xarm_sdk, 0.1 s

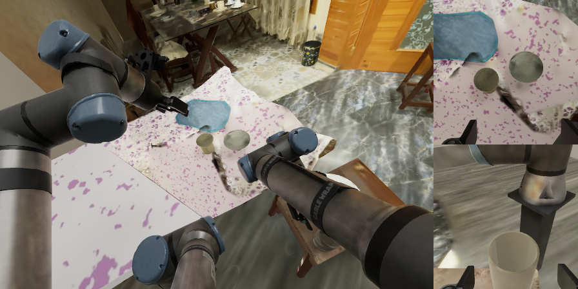R 306 -127 138, -57 -63 -52, -74 67 0, 87. L 378 366 459, 49 0 -87, 1 -100 0, 87. Camera 70 2 785, 51 41 -75, 41 -89 -20
right.set_servo_cartesian([306.4, -127.4, 137.7, 179.5, -58.5, -131.6])
right.set_gripper_position(844)
left.set_servo_cartesian([378.5, 366.0, 458.8, 179.9, -29.4, 0.5])
left.set_gripper_position(848)

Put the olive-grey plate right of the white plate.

right.set_servo_cartesian([307.2, -127.1, 140.4, 179.4, -58.3, -131.5])
right.set_gripper_position(850)
